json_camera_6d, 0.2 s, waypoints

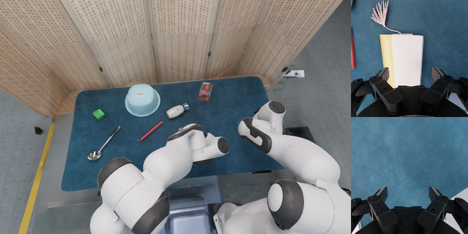R 423 97 1078, -1 42 91, 83 51 -23, 80. L 91 209 1081, -34 28 90, 78 61 11, 85. Camera 1165, 1 -43 -91
{"right": {"position": [0.423, 0.097, 1.078], "rotation": [0.560, -0.749, 0.354, 0.828, 0.509, -0.234], "gripper": 0.080}, "left": {"position": [0.091, 0.209, 1.081], "rotation": [0.522, -0.739, 0.425, 0.781, 0.615, 0.109], "gripper": 0.085}}

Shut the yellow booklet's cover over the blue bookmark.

{"right": {"position": [0.422, 0.097, 1.076], "rotation": [0.560, -0.749, 0.354, 0.828, 0.511, -0.229], "gripper": 0.080}, "left": {"position": [0.094, 0.210, 1.071], "rotation": [0.532, -0.728, 0.432, 0.777, 0.623, 0.092], "gripper": 0.085}}
